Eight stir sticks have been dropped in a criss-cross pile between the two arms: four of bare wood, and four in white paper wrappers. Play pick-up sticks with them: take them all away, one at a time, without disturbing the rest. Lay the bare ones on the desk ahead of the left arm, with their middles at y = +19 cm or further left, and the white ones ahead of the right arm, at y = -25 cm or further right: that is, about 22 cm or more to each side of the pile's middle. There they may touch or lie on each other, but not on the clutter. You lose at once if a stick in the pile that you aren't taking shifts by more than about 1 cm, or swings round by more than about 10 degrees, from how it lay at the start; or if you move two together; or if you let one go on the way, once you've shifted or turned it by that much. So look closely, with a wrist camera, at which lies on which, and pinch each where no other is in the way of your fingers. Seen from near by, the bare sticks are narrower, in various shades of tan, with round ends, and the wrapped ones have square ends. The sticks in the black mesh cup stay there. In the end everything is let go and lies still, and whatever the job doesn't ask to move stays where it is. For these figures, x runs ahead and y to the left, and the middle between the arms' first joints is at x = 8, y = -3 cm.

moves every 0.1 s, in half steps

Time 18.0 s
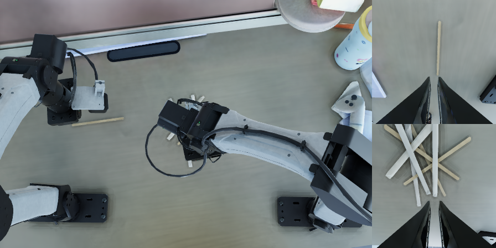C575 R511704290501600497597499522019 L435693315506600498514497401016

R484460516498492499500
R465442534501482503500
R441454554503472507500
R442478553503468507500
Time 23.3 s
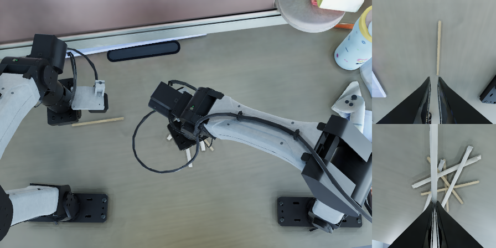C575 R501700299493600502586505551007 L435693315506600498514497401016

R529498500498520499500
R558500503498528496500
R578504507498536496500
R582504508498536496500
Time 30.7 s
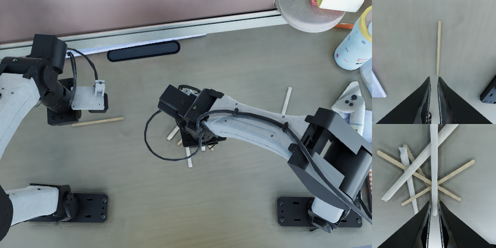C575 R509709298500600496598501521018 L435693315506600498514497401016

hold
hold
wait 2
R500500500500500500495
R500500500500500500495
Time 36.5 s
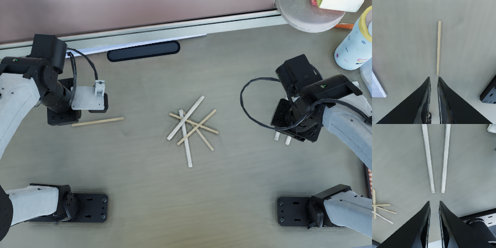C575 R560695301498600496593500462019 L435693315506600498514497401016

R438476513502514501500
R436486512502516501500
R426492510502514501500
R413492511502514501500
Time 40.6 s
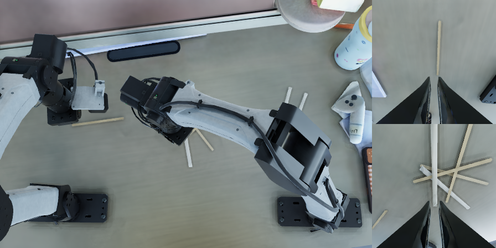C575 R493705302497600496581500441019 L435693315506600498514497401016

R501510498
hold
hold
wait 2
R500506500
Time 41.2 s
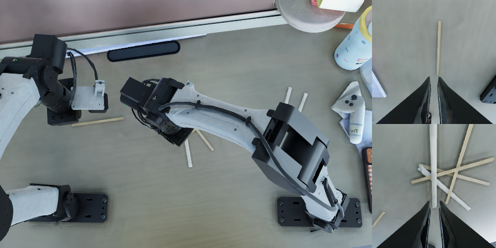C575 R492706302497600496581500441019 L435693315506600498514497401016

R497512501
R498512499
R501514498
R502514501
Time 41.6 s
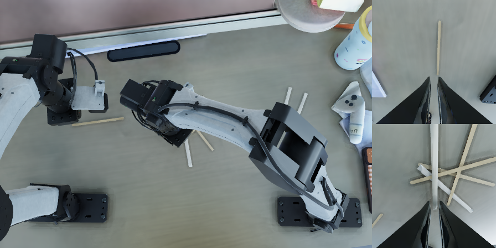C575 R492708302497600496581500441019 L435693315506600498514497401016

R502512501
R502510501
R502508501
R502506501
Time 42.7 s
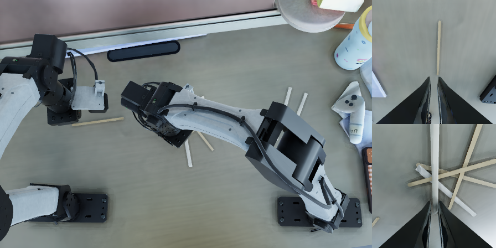C575 R492710302497600496581500441016 L435693315506600498514497401016

R502498501500500500493
R501494503502500501494
R498486503502500504495
R495478504504500505495
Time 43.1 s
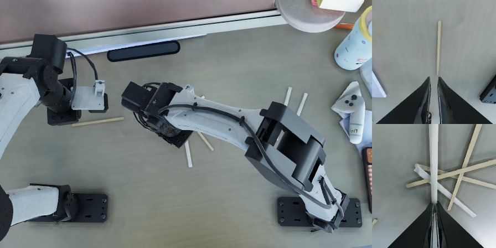C575 R492710302498600496581500441007 L435693315506600498514497401016

R491462506506500509495
R487446508510500514495
R484436509510500517495
R484432509509500518506
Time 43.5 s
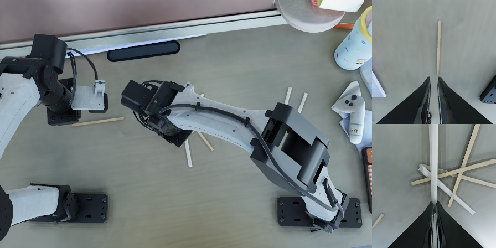C575 R492707303495600498581503441007 L435693315506600498514497401016

R488446507507500515500
R492462504505500511500
R493470503504500508500
R493470503504500508500
R493470503504500508500
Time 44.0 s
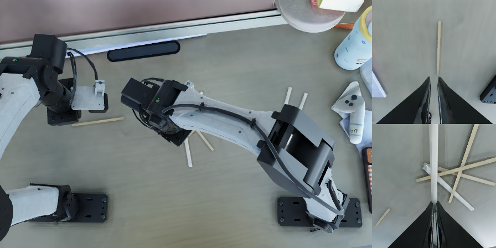C575 R491704303493600499581506441007 L435693315506600498514497401016

R493470503504500508500
R493474503504500508500
R496484502
R500496500
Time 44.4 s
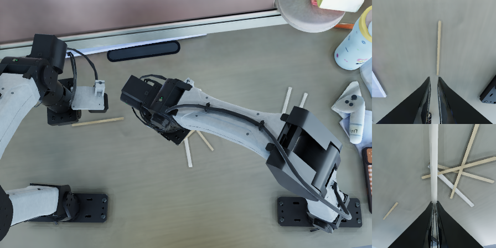C575 R490701304489599501580510441007 L435693315506600498514497401016

R501504498
R501504498
hold
hold
R516502501
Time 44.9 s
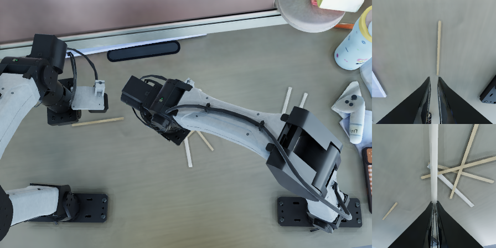C575 R490701303489599501580510441007 L435693315506600498514497401016

R531502504499498497500
R557498512
R574494519499496497500
R580492525502496497500
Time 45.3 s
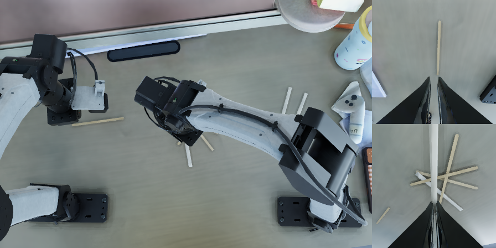C575 R499701303491600501580507441007 L435693315506600498514497401016

R580494525502494497500
R581498524502492497500
R583498523501490496500
R585498524501490496500
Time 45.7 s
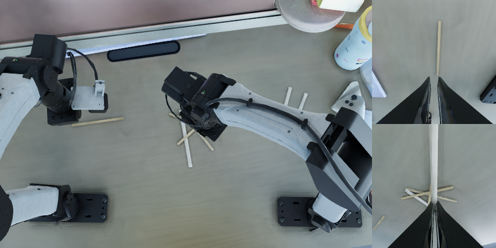C575 R513701306493600501581506441007 L435693315506600498514497401016

R585498524501490496500
R585500524502490497500
R586500523502490497500
R587500521501490496500
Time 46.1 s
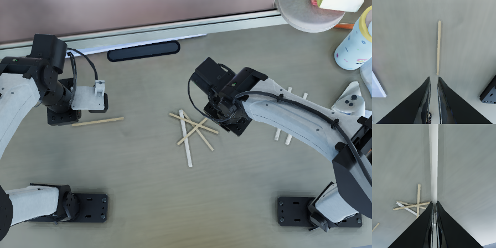C575 R527700309494600501581505442007 L435693315506600498514497401016

R585500522501488496500
R585502522501488496500 L509500501500504500500
R586502520501488496500 L521498502500508500500
R586502520501488496500 L528498502500510500500
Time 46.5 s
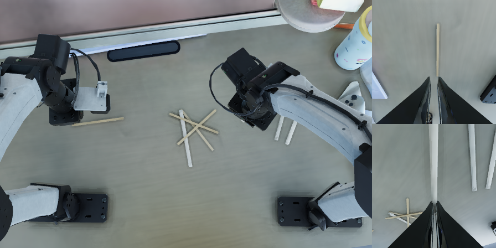C575 R541700312496600501582504443007 L437693315505600498511497401016

R584510519501488496500 L545498504500510500500
R584520519501488496500 L563498507500512500500
R582526515499486494500 L573498511500510500500
R565534511499486494500 L577500511499510502500
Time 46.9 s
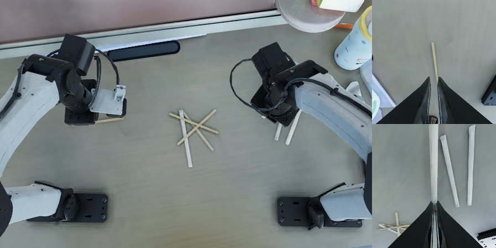C575 R554703315498600502583503444007 L448692314505600497500497400016

R549540509499486494500 L580500511499508502500
R538540504498488496500 L577498511501508503500
R529534500496492495500 L577498511501506503500
R518528495493492495500 L579500513501508503500
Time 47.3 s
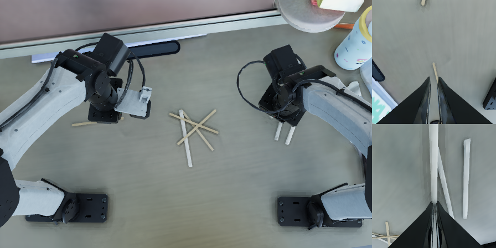C575 R559707316499600505585504447007 L463692315505600497491497400016

R511524498493494495500 L577502511501508503500
R509522497493496495514 L577502511501508503500
R511520495492498497512 L580500511501508503500
R511518495492498497507 L577500511501508503500
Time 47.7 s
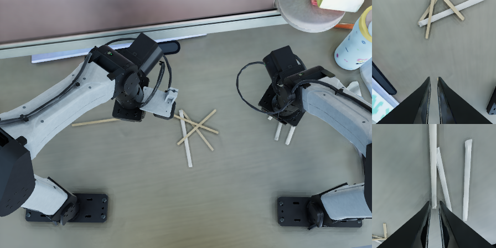C575 R559708316499600505585503448019 L477691316505600497483498401016

R509516497492498497500 L576506509501510503500
R509516497492498497500 L578510510502510504500
R509516497492498497500 L574512509501510506500
R506502499494498498500 L566520509501512506500
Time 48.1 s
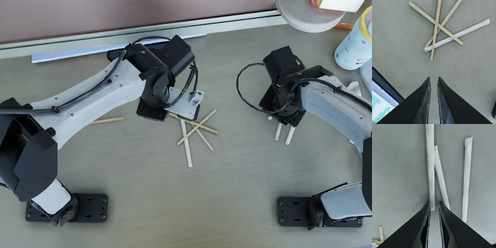C575 R560710316500600502586501448019 L491692316504600497475498403016

R503488499 L559530509499516504500
R506462502 L535544505501518503500
R510444510 L515548503502520504500
R505440521509500504500 L502540501502518504500
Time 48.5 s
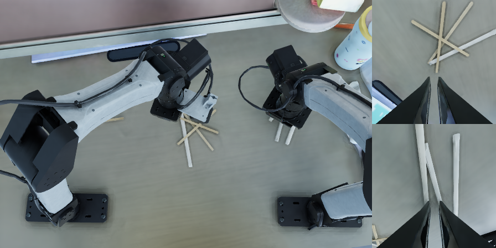C575 R562707313502600497586497448019 L498696317505600498468500405016

R506440526514498505500 L490542493497514508500
R510446521509498504500 L488542492496510509500
R512452518508500503500 L488540492497508508500
R508456520509498504500 L488538492497506508500
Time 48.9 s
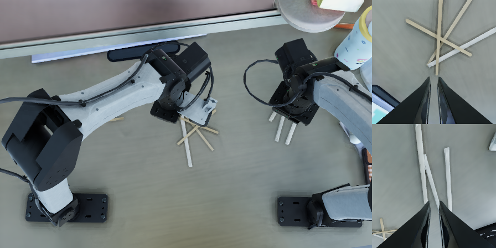C575 R565702314502600498586497448019 L497699316504600498464500407016

R506458519509498504500 L488534492497506508500
R505460518509498504500 L488532492497506508500
R505462518509500504500 L488534492497504508500
R506462516509500504500 L488534492497504508500
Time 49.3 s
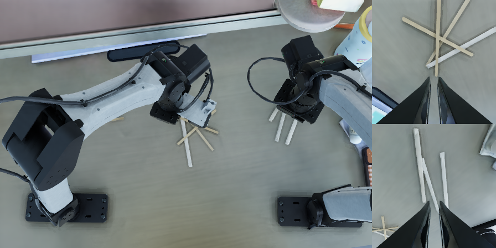C575 R567700314502600498586497448019 L497700316504600498463500407016

R506462516509500504500 L488534492495504507500
R501466516509498504500 L490530493495504507500
R498470518509498504500 L490528493495502507500
R496474517509498504500 L490524493497502505500
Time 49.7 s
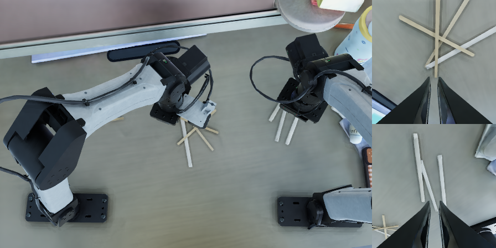C575 R568699314502600498586498449019 L497701316504600498462500407016

R494474515509500504500 L490524493497502505500
R495476514508500503500 L490524493497502505500
R495476514508500503500 L492522494497502505500
R497480512507500505500 L492518494497502505500
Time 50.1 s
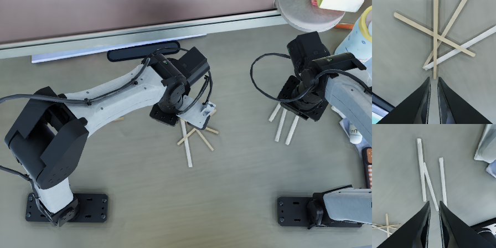C575 R568696315501600501586499449019 L496703315503600497462498407016

R497488508 L494512498
R496494502 L497506501
R496498499
R496500499
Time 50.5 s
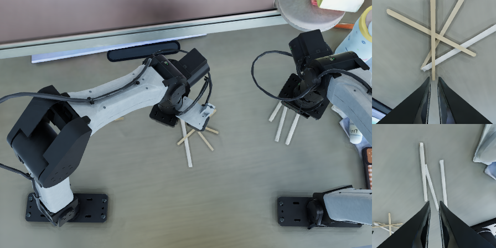C575 R568695316501600502586500449019 L496704315502600496461497408016

hold
hold
hold
hold
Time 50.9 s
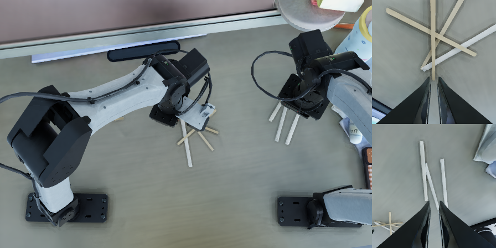C575 R568695316500600502586501449019 L496704315502600496461497408016

hold
L500506500
L501510503
L499514502
L500514500
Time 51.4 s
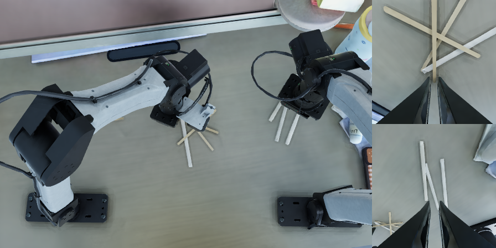C575 R568695316500600502586501449019 L496706315502600497461498408016

L500512500
L500508500
L498504499
hold
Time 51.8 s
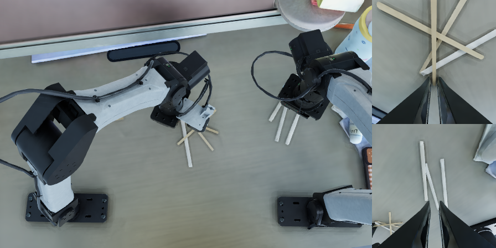C575 R568695316500600502586501449019 L496708315501600496461497408016

hold
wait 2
L502500501500500500495
L502500501500500500495
L502500501503500499495
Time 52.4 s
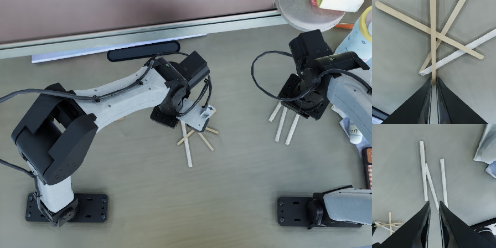C575 R568695316500600502586501449019 L496708315501600496461497408010

L502500501500500500495
L502490501501500498495
L503482502503500495500
L508466506507500493500
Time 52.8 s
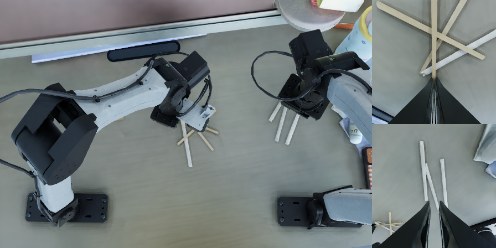C575 R568695316500600502586501449019 L496708315502600497461498408004

L510450507510500490500
L510442510512500486500
L512436511513498485506
L508450506510500490500
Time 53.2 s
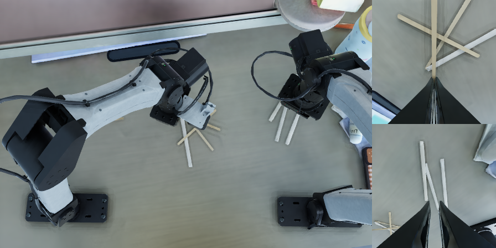C575 R568695316500600502586501449019 L497702317506600501461503408004

L505466503506500492500
L503474502503500495500
L504476501503500495500
L506476502503500495500
L506476502503500495500
L505478503503500495500
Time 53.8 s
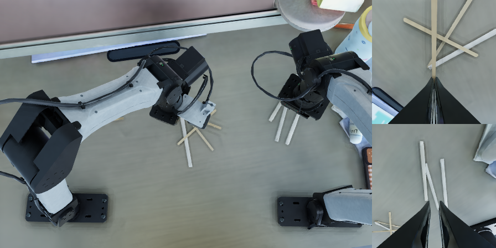C575 R568695316500600502586501449019 L498700317507600502461505408004

L505482503
L503488502
L504494501
L505496503
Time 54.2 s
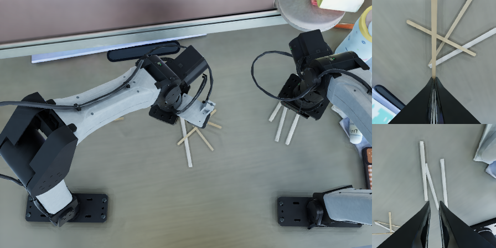C575 R568695316500600502586501449019 L498699317508600503461506408004

L505496503
L505496503
L504496501
hold
hold
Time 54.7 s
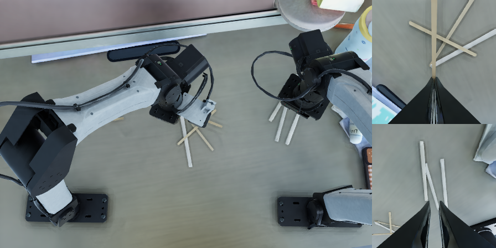C575 R568695316500600502586501449019 L498698317509600503461507408004

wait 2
L484500499500492500500
L465500498497486501500
L436502495497480501500
L409512491495476504500
L398518486491474506500
